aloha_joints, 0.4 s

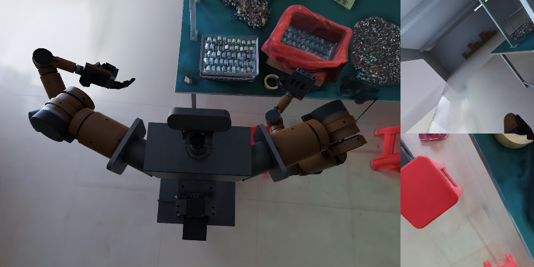R joints 90 -104 -72 -75 60 -50 -73, 443 -536 102, 17 -11 -98, -29 94 -16, 24, tips -92 -79 143, -94 -112 148, -63 -117 139, -38 -90 41, -19 -109 34. L joints -70 -54 -154 94 -108 -124 -16, 440 519 206, 93 4 -35, 4 -100 0, 151, tips -94 46 167, -183 208 115, -160 232 111, -37 90 43, -18 109 35. Camera -223 -6 1337, 26 0 -97, 5 -100 1
[-1.222, -0.936, -2.695, 1.636, -1.889, -2.169, -0.286, 1.00, -0.094, 0.046, 0.167, -0.183, 0.208, 0.115, -0.160, 0.232, 0.111, -0.037, 0.090, 0.043, -0.018, 0.109, 0.035, 1.577, -1.813, -1.264, -1.303, 1.043, -0.876, -1.277, 0.16, -0.092, -0.079, 0.143, -0.094, -0.112, 0.148, -0.063, -0.117, 0.139, -0.038, -0.090, 0.041, -0.019, -0.109, 0.034]

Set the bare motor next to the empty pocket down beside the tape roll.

[-1.222, -0.936, -2.695, 1.636, -1.889, -2.169, -0.286, 1.00, -0.094, 0.046, 0.167, -0.183, 0.207, 0.115, -0.159, 0.231, 0.111, -0.037, 0.090, 0.043, -0.019, 0.109, 0.035, 1.595, -1.753, -1.317, -1.163, 1.070, -0.964, -1.198, 0.15, -0.092, -0.079, 0.143, -0.095, -0.113, 0.148, -0.063, -0.117, 0.140, -0.038, -0.090, 0.042, -0.019, -0.109, 0.035]
